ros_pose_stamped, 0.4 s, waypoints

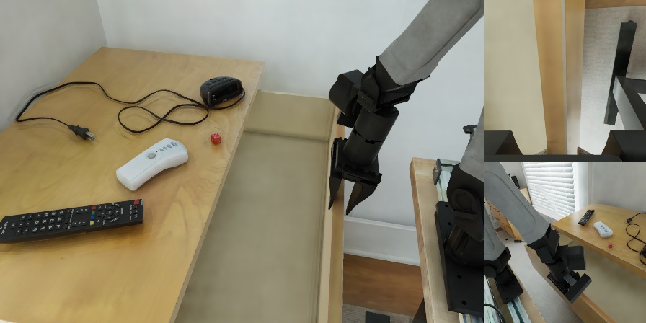R 183 -112 -57, 19 2 -98, -98 -4 -19, 31. Camera 224 441 476, 20 -75 -63, -97 -25 0
pose: {position: {x: 0.1829, y: -0.1122, z: -0.0569}, orientation: {x: -0.718, y: 0.689, z: -0.062, w: 0.075}}
gripper: {position: 0.0309}

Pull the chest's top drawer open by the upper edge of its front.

pose: {position: {x: 0.1461, y: -0.1093, z: -0.0598}, orientation: {x: -0.725, y: 0.686, z: -0.043, w: 0.052}}
gripper: {position: 0.0301}
